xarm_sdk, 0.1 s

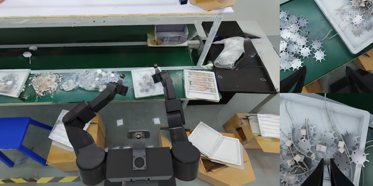R 692 -154 57, 57 23 -79, 39 -92 1, 11. L 554 103 105, 48 -26 -84, -47 -88 1, 68. Camera -147 1 1083, 56 -2 -83, -4 -100 0
right.set_servo_cartesian([691.8, -154.2, 57.4, 179.5, -38.1, 23.2])
right.set_gripper_position(95)
left.set_servo_cartesian([553.9, 102.8, 105.3, 179.6, -33.3, -27.7])
left.set_gripper_position(580)

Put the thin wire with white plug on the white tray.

right.set_servo_cartesian([688.1, -144.4, 40.5, 179.9, -37.1, 23.7])
right.set_gripper_position(0)
left.set_servo_cartesian([553.9, 102.8, 105.2, 179.6, -33.2, -27.6])
left.set_gripper_position(592)
